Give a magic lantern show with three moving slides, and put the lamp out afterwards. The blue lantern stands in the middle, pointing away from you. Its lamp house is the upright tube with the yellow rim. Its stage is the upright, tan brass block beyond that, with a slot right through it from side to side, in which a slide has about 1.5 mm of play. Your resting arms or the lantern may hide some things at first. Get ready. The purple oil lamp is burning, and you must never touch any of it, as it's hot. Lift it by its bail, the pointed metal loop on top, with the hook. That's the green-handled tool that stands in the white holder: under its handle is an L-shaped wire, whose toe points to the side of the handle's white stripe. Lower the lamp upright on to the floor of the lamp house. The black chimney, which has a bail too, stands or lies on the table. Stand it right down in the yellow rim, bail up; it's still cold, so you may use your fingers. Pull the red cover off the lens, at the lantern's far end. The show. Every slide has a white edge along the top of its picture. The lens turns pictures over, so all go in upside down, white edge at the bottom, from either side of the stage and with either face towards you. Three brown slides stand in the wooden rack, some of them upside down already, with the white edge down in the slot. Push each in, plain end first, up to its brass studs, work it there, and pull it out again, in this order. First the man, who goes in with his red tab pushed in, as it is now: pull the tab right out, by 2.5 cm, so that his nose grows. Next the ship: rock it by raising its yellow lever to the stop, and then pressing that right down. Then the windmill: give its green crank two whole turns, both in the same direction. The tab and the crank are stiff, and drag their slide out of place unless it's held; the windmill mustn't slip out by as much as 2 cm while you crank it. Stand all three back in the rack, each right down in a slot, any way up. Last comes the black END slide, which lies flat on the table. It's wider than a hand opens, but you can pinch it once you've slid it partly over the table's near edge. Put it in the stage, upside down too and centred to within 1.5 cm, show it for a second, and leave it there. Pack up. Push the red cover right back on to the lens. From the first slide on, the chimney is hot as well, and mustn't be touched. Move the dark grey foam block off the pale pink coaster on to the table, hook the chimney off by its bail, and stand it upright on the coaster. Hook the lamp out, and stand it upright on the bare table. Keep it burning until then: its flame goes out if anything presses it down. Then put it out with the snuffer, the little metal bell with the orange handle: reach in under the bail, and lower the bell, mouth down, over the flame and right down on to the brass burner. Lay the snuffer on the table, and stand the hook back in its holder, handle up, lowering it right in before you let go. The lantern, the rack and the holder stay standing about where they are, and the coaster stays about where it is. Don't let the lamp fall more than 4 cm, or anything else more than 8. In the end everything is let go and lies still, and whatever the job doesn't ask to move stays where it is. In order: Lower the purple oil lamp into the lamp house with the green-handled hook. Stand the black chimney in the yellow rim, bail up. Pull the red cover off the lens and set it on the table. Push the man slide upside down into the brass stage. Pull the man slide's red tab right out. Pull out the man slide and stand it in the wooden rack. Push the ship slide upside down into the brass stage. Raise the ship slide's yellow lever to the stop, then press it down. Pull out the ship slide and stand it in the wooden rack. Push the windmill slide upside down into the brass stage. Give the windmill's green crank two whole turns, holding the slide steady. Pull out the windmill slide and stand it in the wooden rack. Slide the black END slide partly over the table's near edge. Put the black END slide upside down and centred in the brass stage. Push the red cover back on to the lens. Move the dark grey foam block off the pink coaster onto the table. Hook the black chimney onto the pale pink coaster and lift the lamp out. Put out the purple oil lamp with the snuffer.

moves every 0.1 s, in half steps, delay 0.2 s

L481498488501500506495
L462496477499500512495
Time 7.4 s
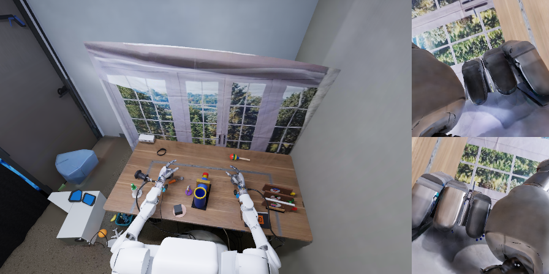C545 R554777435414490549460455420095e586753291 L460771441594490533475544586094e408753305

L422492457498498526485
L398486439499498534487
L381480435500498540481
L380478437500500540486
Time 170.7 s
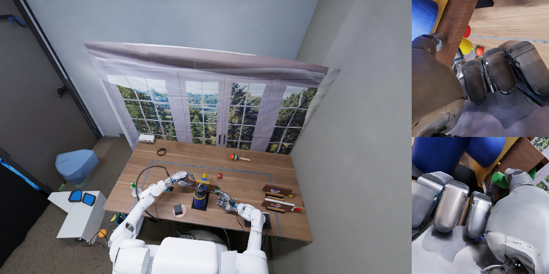C545 R531793402420471552531405495014e567761282 L491787416575565486519500598009e407748316

R458484504
R472504503
R474508502
R474516502e520496496
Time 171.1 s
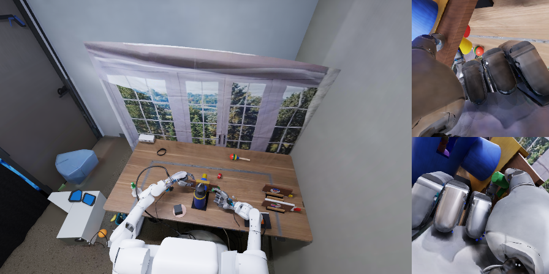C545 R526789404420469551533406493014e568761282 L490787416575565486519500598009e406748316

R478520502e526494496
R482524500
R486526499
R492524499
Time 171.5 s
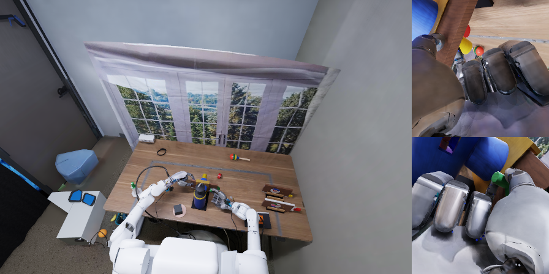C545 R522793404420469551533406493014e571760281 L490787416575565486519500598009e406748316

R496524496
R502522496
R508522495
R513520493e522494500
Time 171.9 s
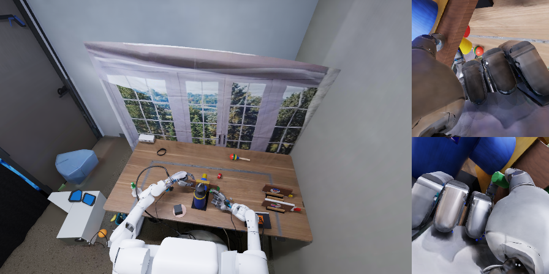C545 R523796404420467551534406492014e572760281 L490787416575565486519500598009e406748316

R517514492e524494498
R521506492
R521498492
R522488494
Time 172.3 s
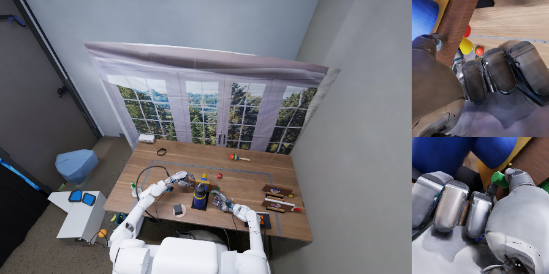C545 R526798404420467550533406492014e576759281 L491787416575564486519500598009e407748316

R518478494
R510470495
R502466498
R492462499e512496497
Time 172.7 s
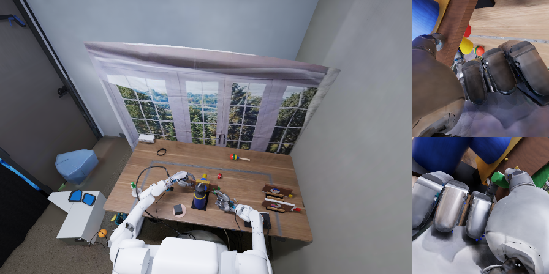C545 R530797403420470551532405493014e577758280 L491787416575564486519500598009e407748316

R484460501503498506490e512496499
R476468502
R472478501
R470486503
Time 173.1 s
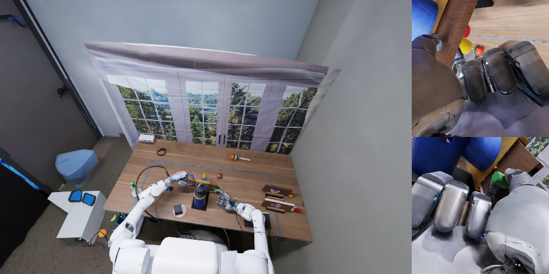C545 R530791403420468551533406493014e579758280 L490787416575565486519500598009e406748316

R470492503
R470500503
R470506503e500500502
R474514502e502498504
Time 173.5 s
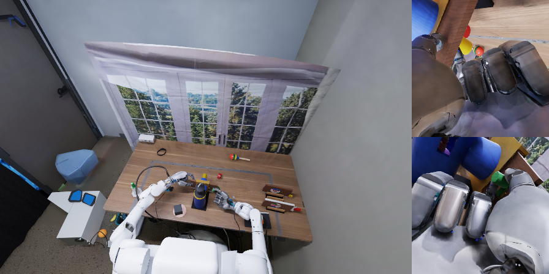C545 R526789403420468551533406493014e577758280 L490787416575565486519500598009e406748316

R476518502
R482522502
R486524501
R492522499
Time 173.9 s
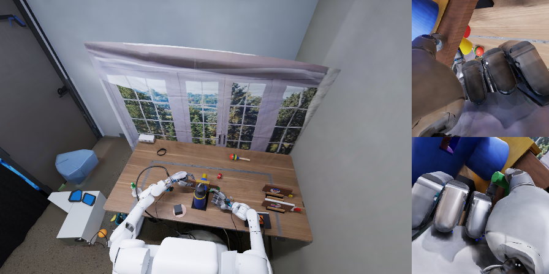C545 R523793404420468551533406493014e577758281 L490787416575565486519500598009e406748316

R496522496
R502522496
R508522495
R513518493
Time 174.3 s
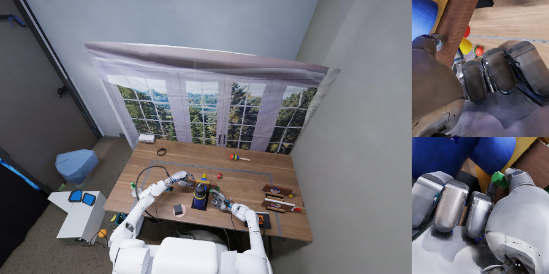C545 R523796404421467551534406492014e578758281 L490787416575565486519500598009e407748316

R517516492
R521506492
R525500492
R524488494
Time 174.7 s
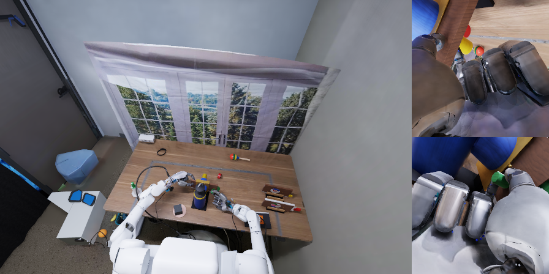C545 R525798404420467550534406492014e579758281 L491787416575565486519500598009e407748316

R518478494
R508470495
R502466498
R492462499
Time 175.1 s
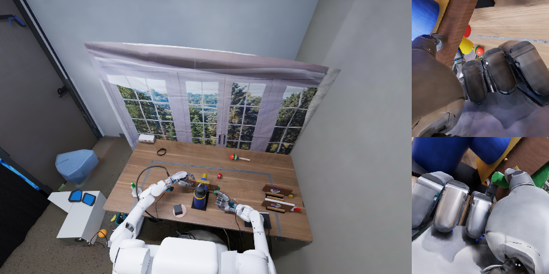C545 R530797403420469551532406493014e581757280 L491787416575564486519500598009e407748316

R484460501
R476464502
R472472503
R468482503
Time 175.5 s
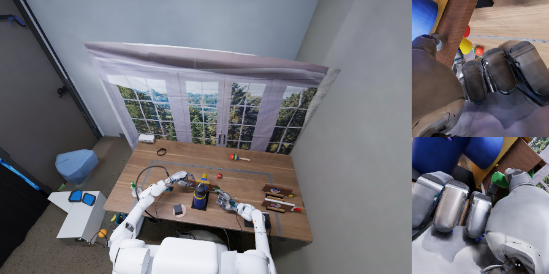C545 R531792403420469552532405493014e581757279 L490787416575565486519500598009e406748316

R474492500
R478494502e500500502
R490498499e508498501
R502500498
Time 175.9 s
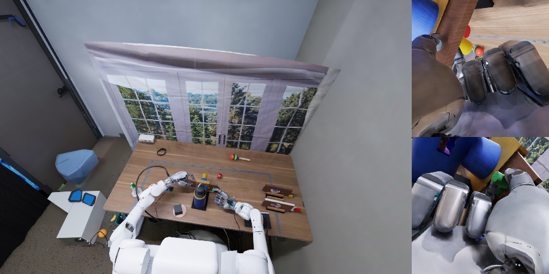C545 R527789403420468551533406493014e580758280 L490787416575565486519500598009e406748316

R508500495
R504502498
hold
hold
